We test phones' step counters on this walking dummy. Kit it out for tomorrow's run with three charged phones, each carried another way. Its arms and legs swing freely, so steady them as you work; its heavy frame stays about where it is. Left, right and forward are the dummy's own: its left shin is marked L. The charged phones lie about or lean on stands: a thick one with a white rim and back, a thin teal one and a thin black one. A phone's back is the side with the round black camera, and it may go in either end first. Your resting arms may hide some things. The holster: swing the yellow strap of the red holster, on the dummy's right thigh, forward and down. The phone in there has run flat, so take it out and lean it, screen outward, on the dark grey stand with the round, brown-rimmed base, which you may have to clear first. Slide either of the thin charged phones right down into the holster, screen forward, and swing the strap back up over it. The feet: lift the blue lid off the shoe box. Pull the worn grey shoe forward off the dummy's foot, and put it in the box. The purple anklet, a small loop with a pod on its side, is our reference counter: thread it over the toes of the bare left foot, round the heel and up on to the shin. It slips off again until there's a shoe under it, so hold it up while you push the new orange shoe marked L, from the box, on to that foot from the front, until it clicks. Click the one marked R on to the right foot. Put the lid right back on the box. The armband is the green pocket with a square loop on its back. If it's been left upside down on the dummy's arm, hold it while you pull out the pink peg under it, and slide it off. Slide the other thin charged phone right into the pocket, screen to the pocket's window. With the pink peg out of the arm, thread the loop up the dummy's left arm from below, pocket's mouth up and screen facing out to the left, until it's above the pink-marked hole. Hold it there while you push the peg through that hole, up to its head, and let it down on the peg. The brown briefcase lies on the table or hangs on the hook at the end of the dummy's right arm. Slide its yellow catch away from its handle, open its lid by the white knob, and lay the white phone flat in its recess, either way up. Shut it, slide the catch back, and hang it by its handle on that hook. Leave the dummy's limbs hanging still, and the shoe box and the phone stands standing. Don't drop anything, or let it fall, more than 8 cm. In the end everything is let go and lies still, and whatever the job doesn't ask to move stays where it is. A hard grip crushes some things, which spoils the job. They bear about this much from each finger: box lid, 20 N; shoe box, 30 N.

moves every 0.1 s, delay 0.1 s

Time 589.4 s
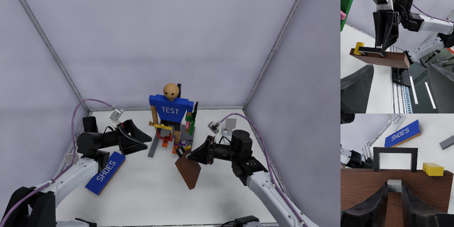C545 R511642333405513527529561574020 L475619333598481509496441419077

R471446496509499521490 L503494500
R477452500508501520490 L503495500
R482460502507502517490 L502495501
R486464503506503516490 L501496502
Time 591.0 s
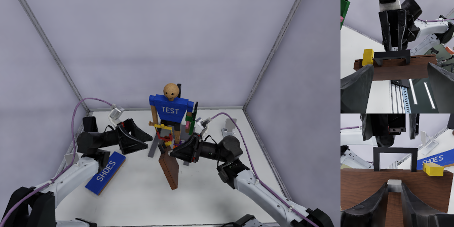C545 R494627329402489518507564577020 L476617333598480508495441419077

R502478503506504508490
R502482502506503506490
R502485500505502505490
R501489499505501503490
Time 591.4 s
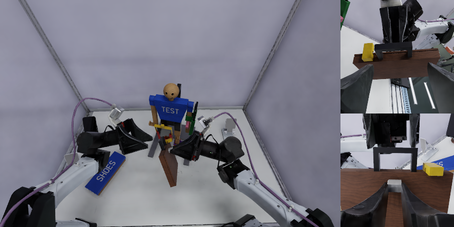C545 R494624330404484521506563577020 L476617333598480508495441419077

R501492498504501502490
R501495498503500501490
R500497498
R500499498
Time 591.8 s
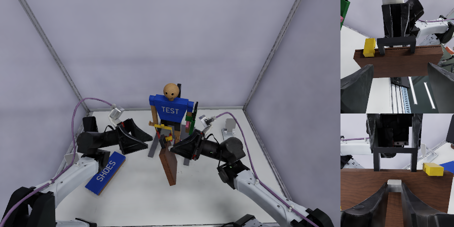C545 R494622330404481522505561579020 L476617333598480508495441419077

hold
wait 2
L510498502498500500500
L518497503
L523496504497500500500
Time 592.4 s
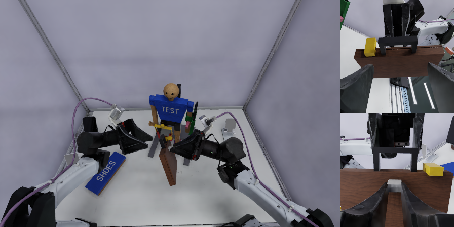C545 R494622330404480521505561579020 L477617333598480508494440420077

L521496505
L517498506
L514499506
L512499505
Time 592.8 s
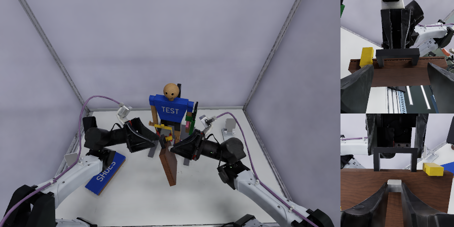C545 R494622330404480521505561579020 L483615333598480507493438422077

L509499504
L508498503
L508498502
L509497501
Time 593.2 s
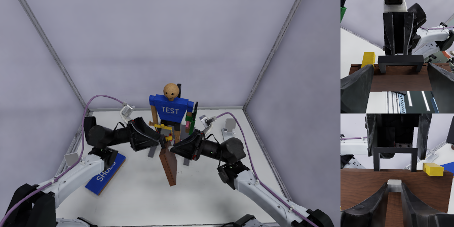C545 R494622330404480521505561579020 L486615334598480509494437422077

L508498501
L506499501
L503499501
L502499500
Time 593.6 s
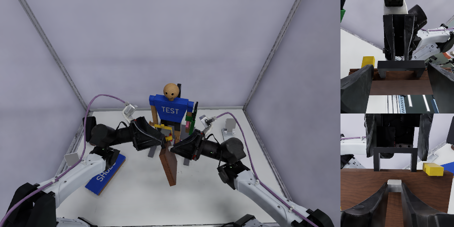C545 R494622330404480521505561579020 L488615335598480509494437423077

L501498500
L501498499
L501498499
hold
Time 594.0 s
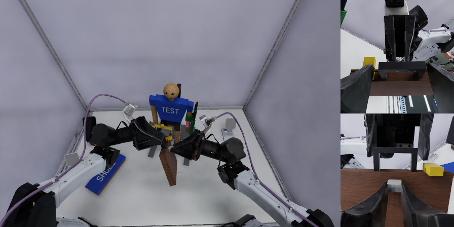C545 R494622330404480521505560580020 L488615335598480509495438422077

hold
hold
hold
L500500499500501499460
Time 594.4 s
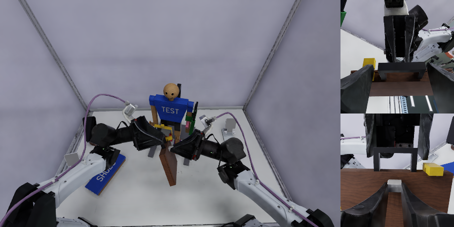C545 R494622330404480521505560580020 L488615335598480509495439421077

L500500499499501499460
L500500499500501499460
L500500500500500499460
L500500500500500499460
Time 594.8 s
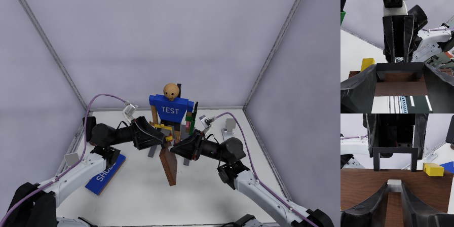C545 R494622330404481522506561579020 L488615335598480509495439421064

L500500499500500500460
hold
hold
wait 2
R500499499500500500521
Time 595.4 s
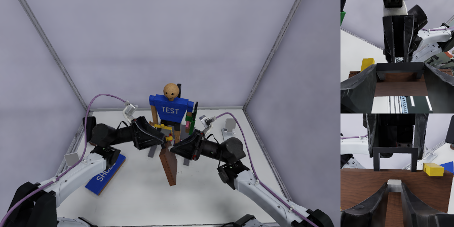C545 R494622330404481522506561579020 L488615335598480508494439421064

R500499499500500500521
R500499499500500500518
R499504502
R499508504497500498500
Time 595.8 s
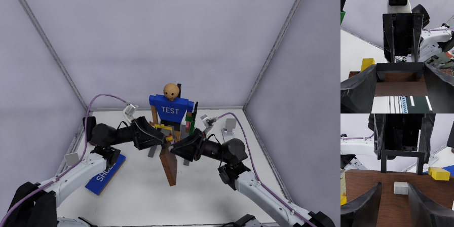C545 R495620329405478521504558581039 L489615335598480508494439421064

R499508504497500498500
R499508504497500498500
R513511500497500498500
R527514497497500498500
R527513495497500498500
R532515493498503495540 L499498500
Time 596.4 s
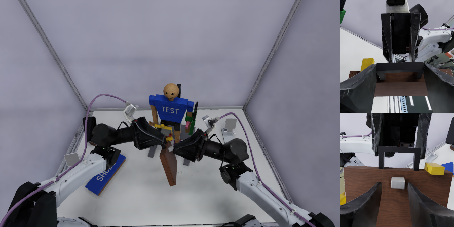C545 R498622330404480522506560580040 L489615335598481508495438422064

R533514491500504491540 L499498500
R528515493500504491538 L499498500
R527522499499507487512 L487503506502499502490
R523530502496508483507 L474509513504498505490
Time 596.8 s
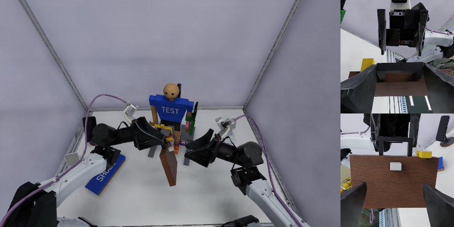C545 R508622328405484526513557581086 L489615335598481508495438422064

R520530504495508484500 L472510514505499506490
R521524504497509484500 L466513517506498508490
R519520503499508485500 L466516515506500509490
R521521504499509484500 L463518516507501510490
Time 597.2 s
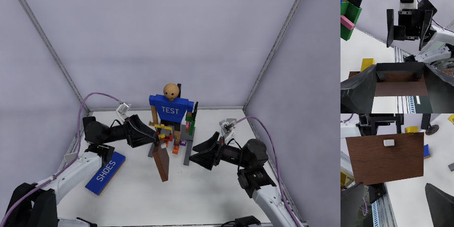C545 R514628329406498534526557577089 L480618339598485511501441419064

R518517503500507487500 L471514513506501508490
R518517503500507487500 L471514515506502509490
R520518503500508486500 L472515517506502509490
R523517504501510484500 L465517523507501511490
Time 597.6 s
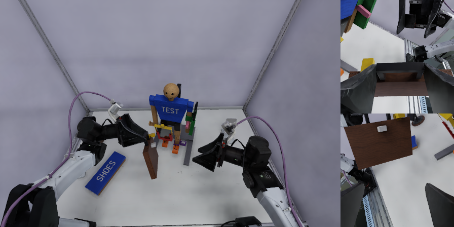C545 R519633330409509540538554575089 L470623343599492512506446416064

R519513503501508487500 L471513520506501508490
R519514502501508487500 L475515522507502508490
R521516503501508486500 L478520523508504508490
R524517504501510484500 L475523530509504509490
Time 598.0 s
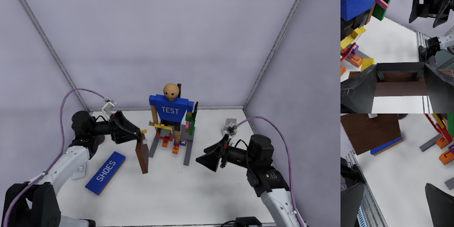C545 R524636332414519547549550571089 L462626350599499515513454412064

R519511503502508487500 L479519523507504506490
R519511502502508487500 L485522522508505505490
R521512502502508486500 L492525520509507504490
R525513503502509485500 L495525526512508503490
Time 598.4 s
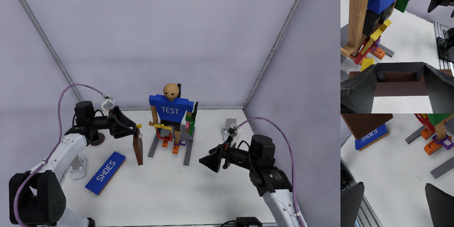C545 R529640333420528553560544567089 L456632361598507518519464409064

R521509502502507487500 L496517518510508501490
R521510502502507487500 L500515518511508500490
R521511502502508486500 L504511520513509499490
R524512503502509484500 L508510528516509499490
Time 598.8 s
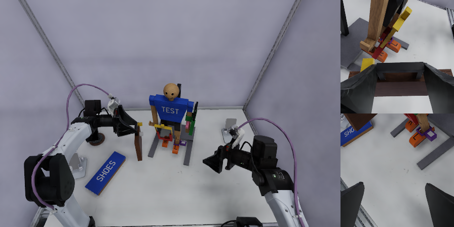C545 R535644334428537558569536563089 L455642370598513516519474405064

R520508502502508487500 L508506520513509498490
R523508503502508486500 L510508520513509497490
R525509504502509485500 L513505518513510497490
R526510504502509485500 L514503521514510496490
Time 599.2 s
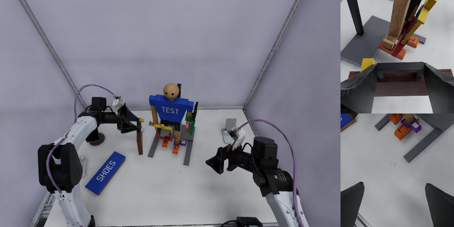C545 R540648335437545563577528557089 L455648380598516515517486402064

R521507503502507487500 L512500515512509496490
R522507502502508487500 L513497506509508495490
R522507503502508486500 L514492499506508494490
R523508503502508486500 L516488498506508494490
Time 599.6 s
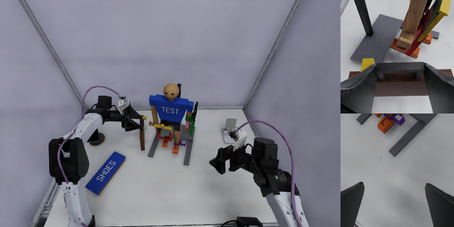C545 R545651336447551568584519552089 L457653387597518514515495401064

R521508502502507487500 L517489498506508493490
R515506501501505490500 L513490498504507493490
R513506500501504492500 L508491497503506493490
R512507500500504492500 L505493495501506494490
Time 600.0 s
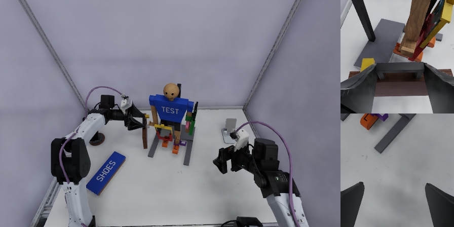C545 R550652338456554572588510546089 L460652388598517513513501401064

R513507500500504492500 L504493494500506494490
R512508499500504492500 L504492493500506494490
R512509499500504492500 L504491493500507494490
R510509498500502493500 L504492493501507494490
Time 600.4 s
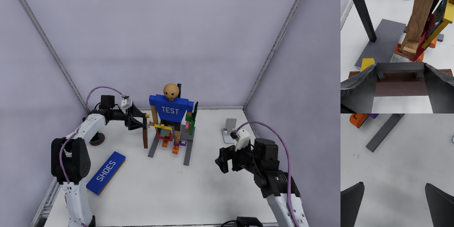C545 R553653338463556574591505542089 L461652389598517513513501401064

R507508498499501494500 L503493492500507494490
R505509498499500496500 L503491492500506495490
R503508497499500497500 L503488493501505495490
R502508497499500497500 L502488494502504496490
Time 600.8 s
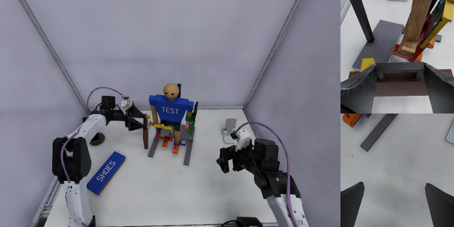C545 R555653339466557575592502540089 L461653388598515511511499401064

R502508497 L501491496502503497490
R502507498 L501493498
R502504499 L500495500
R501502499 L500496501
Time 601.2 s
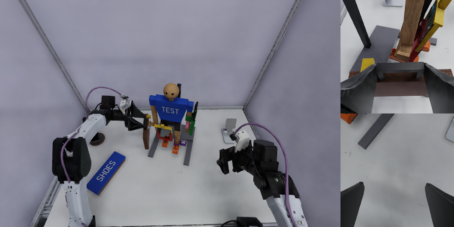C545 R556655338467558575592500540089 L462651387599512507507499400064

L500497501
L499497501
L499498501
L499498500
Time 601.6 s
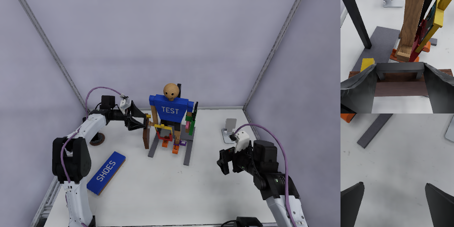C545 R556655338467558575591499540089 L462651387599511507507500400064

L499498500
L500498500
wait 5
L506498498
L513498497499500500490
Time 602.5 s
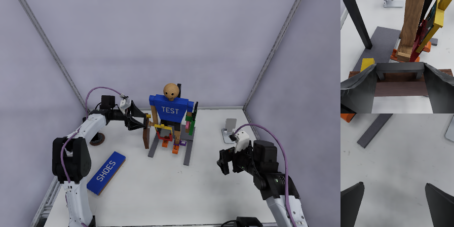C545 R556655338467558575591500540089 L462651387599511507507501400064

L518498495
L521502493
L519505495497499501490
L518505496
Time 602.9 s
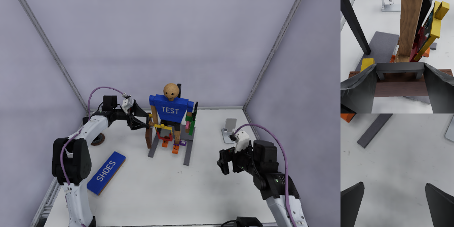C545 R556655338467558575591500540089 L466649386599510505505501400064

L512505500499497502490
L506508502499496502490
L503511503499496502490
L501512503499496502490
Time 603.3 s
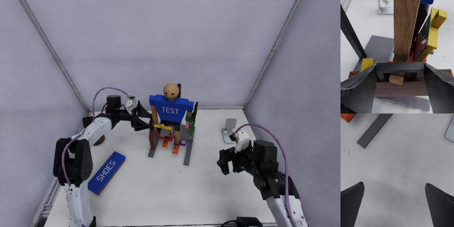C545 R556655338467558575591500540089 L471649385599510504504501400064

L501514503499496502490
L501516503498496502490
L501517503498496502490
L501515503498496502490
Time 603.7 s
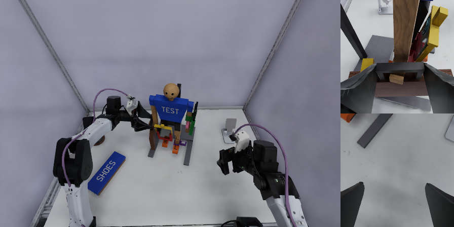C545 R556655338467558575591500540089 L471650385599509504504501400064

L501513504498496502490
L501512504498496502490
L501512503498496503490
L501513503497496503490
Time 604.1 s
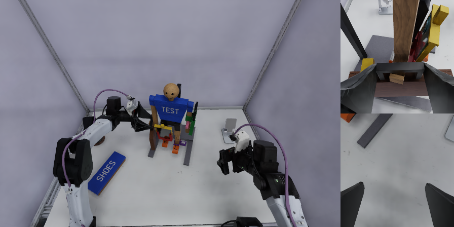C545 R556655338467558575591500540089 L471651385600509504504502400064

L501513503497496503490
L501512502497497502490
L500511501497498502490
L499507501
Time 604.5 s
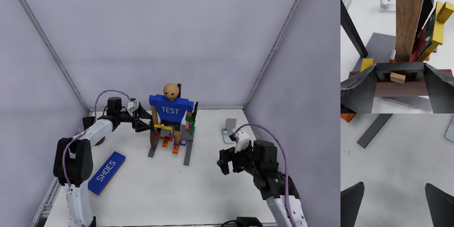C545 R556655338467558575591500540089 L471653385599511506506501400064

L499503501
hold
hold
hold
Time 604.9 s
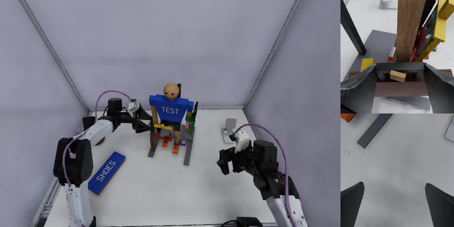C545 R556655338467558575591500540089 L471654385599512507507499400064

hold
hold
hold
L500500501500500499517
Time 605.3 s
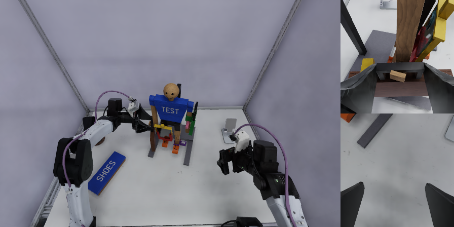C545 R556655338467558575591500540089 L471654385599512507507500400064

L501500501500500499517
L501500501500500499517
hold
L500503499
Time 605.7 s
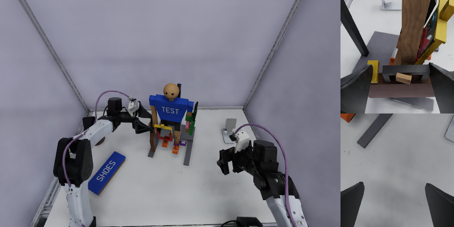C545 R556655338467558575591500540089 L471653386599511507507502400080

L500504499
L500505498
L485504498
L470503497
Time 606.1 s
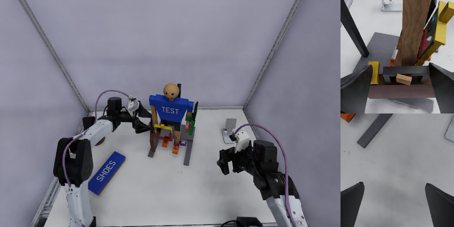C545 R556655338467558575591500540089 L471652386599511507507501400080

L472503496
L464500491497494503510
L464499482497490504510
L472499479497491504507
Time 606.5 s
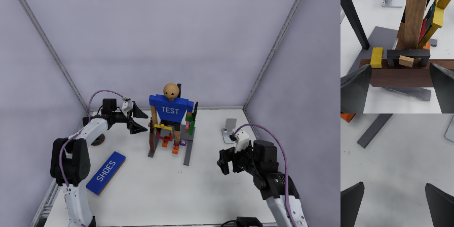C545 R556655338467558575591500540089 L463653385599511509509499400086

L472499475496486506500
L473503477496482508500
L471510472493477510500
L468508474493474511500
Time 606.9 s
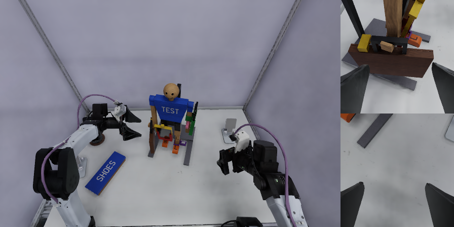C545 R556655338467558575591500540089 L456652374597515518519496402090

L466505477494472512500
L466507478494472512500
L465511478492471511500
L465514477490471511500
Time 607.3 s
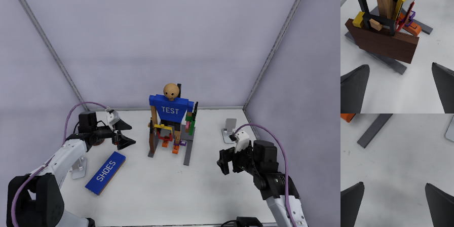C545 R556655338467558575591500540089 L449650363589525538541496409090

L464517476488471511500
L463518474487471511500
L462520472486470511500
L462523470485470510500
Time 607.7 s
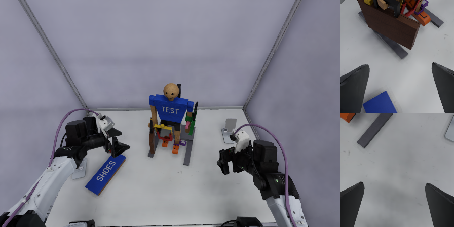C545 R556655338467558575591500540089 L442648354575533557561497421090

L461524469484470510500
L462525469484471510500
L468525478485477508500
L471526480486479507500
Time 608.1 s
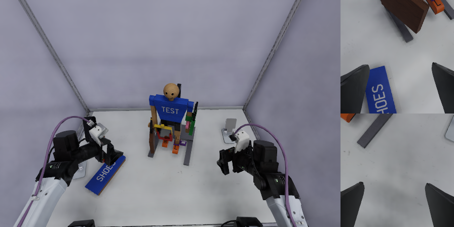C545 R556655338467558575591500540089 L434647344558541571578499437090

L473527483486481506500
L474526483487481506500
L476521484489483506500
L480520489490487505500
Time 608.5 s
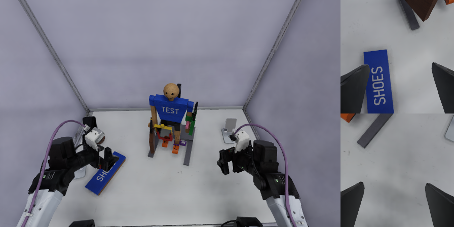C545 R556655338467558575591500540089 L430649339546547575586498449090

L482520491490489505500
L483520492491490504500
L483518492492489504500
L484515491493489504500
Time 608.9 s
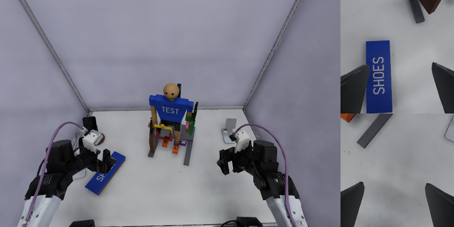C545 R556655338467558575591500540089 L427650336539551577589498455090

L484515492493490505500
L485517492492490504500
L487517495492492504500
L489515496493494503500
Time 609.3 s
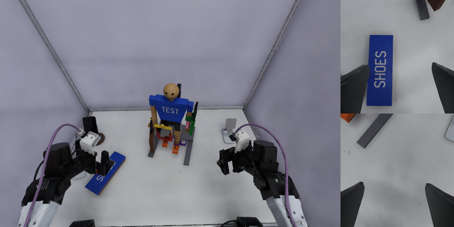C545 R556655338467558575591500540089 L425650333534552578592499461090

L491515498494495503500
L492513499495496503500
L492512500495496503500
L492512500495496503500
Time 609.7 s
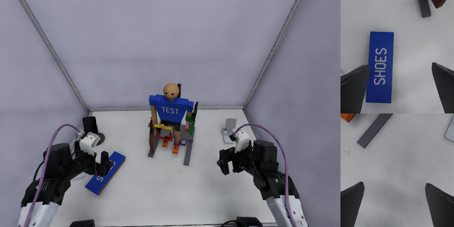C545 R556655338467558575591500540089 L425651333532554578593499463090

L493512500496497502500
L495509500497498502500
L497506500
L498502500
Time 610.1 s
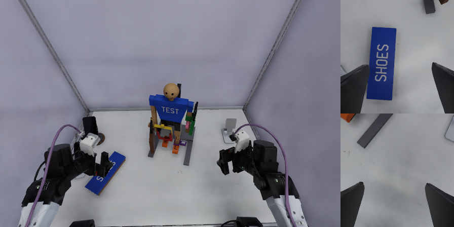C545 R556655338467558575591500540089 L423653332529556577594500465090

hold
hold
hold
hold
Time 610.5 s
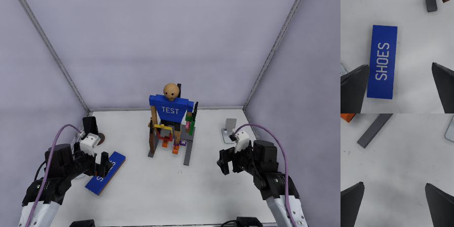C545 R556655338467558575591500540089 L423653332528557577594500466090

hold
hold
hold
hold
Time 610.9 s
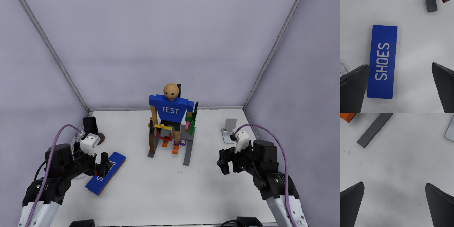C545 R556655338467558575591500540089 L423653332528557577594500466090

hold
hold
hold
hold
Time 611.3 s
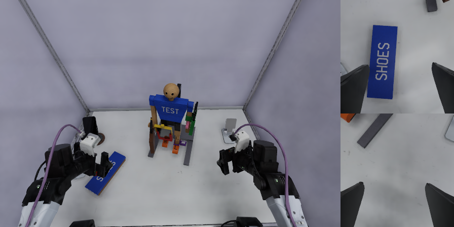C545 R556655338467558575591500540089 L423653332528557577594500466090

hold
hold
